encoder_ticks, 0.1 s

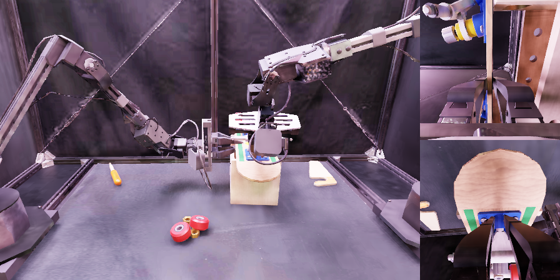R joints -6 7 10 -23 73 -85, 131 -99 155, 36 -5 -93, 10 99 -2, 9. L joints 40 37 14 -127 65 -122, 258 -70 132, -8 -100 1, 0 -1 -100, 7. Camera -467 43 409, 94 -4 -34, -4 -100 0
1978,2133,2165,1790,2882,1084,9,2499,2471,2206,601,2789,665,7

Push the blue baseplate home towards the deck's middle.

1978,2132,2162,1786,2883,1086,9,2500,2471,2208,612,2785,662,0
